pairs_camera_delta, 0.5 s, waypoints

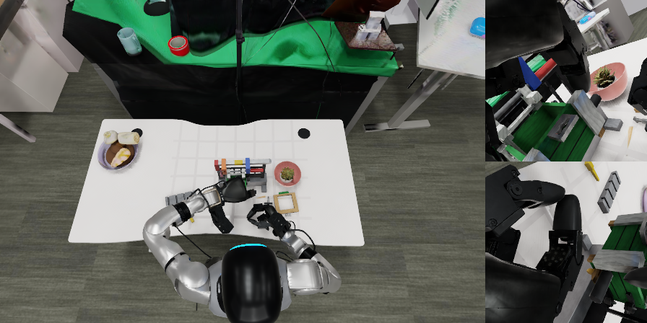R 22 217 969, -98 21 6, -16 -87 46, 0, tips -7 85 123, 3 94 122, -44 50 62. L -17 127 960, 3 16 99, -100 3 2, 88, tips -20 -31 125, -22 -133 125, -52 -47 58. Camera 1077, -2 -42 -91

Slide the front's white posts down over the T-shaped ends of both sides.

R: position x=+0 y=+0 z=+0 thumb thumb_x=+0 thumb_y=+0 thumb_z=+0 index index_x=+0 index_y=+0 index_z=+0 | L: position x=-4 y=+6 z=+8 rotation rx=-1.0 ry=-1.8 rz=-0.2 grip=+12 thumb thumb_x=+0 thumb_y=+2 thumb_z=-1 index index_x=-2 index_y=-7 index_z=-1
